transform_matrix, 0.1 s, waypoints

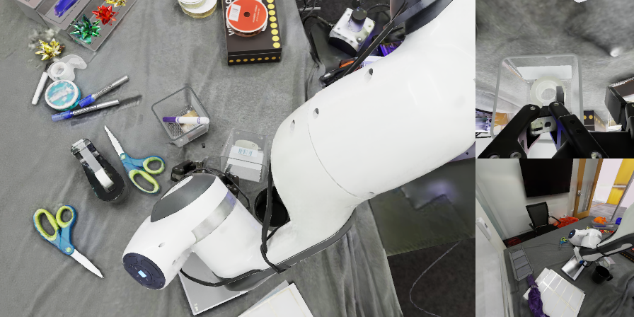R 488 63 57, -37 -58 -72, 85 -53 -1, 50. Camera 491 302 848, -6 -30 -95, -98 21 0
matrix: 0.373 0.849 -0.374 0.488 0.616 -0.528 -0.585 0.063 -0.694 -0.012 -0.720 0.057; gripper: 0.050

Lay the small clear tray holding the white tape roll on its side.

matrix: 0.364 0.848 -0.386 0.504 0.605 -0.530 -0.594 0.090 -0.708 -0.018 -0.706 0.117; gripper: 0.075
